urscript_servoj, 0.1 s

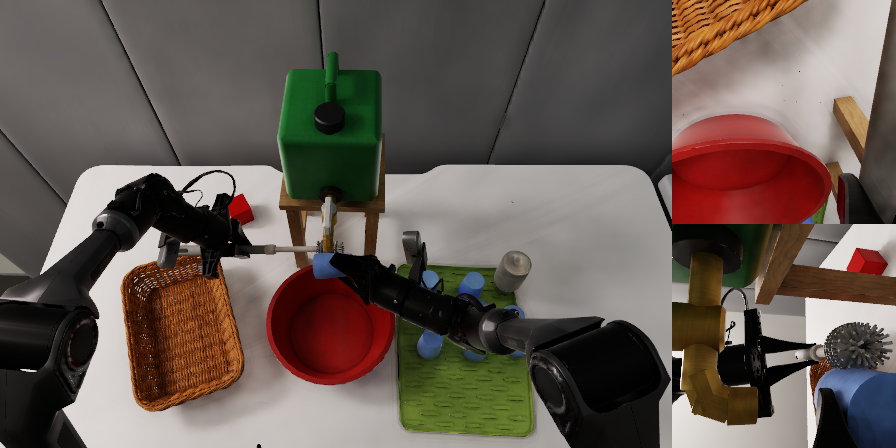R joints 22 111 -43 -45 -59 102, 359 0 192, 51 84 -18, -1 -20 -98, 37. L joints -4 106 -81 -27 58 -77, 404 177 158, 14 -41 -90, 99 -3 17, 14. Camera -6 -23 896, 54 4 -84, 5 -100 -2
servoj([0.3854, 1.9407, -0.7466, -0.7887, -1.0265, 1.7872]) # right
rq_move(161) # right
servoj([-0.0655, 1.8540, -1.4091, -0.4783, 1.0043, -1.3362]) # left
rq_move(218) # left

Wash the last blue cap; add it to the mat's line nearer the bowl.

servoj([0.3879, 1.9412, -0.7468, -0.7864, -1.0248, 1.7863]) # right
rq_move(255) # right
servoj([-0.1727, 1.8418, -1.4301, -0.4478, 0.9868, -1.4633]) # left
rq_move(255) # left
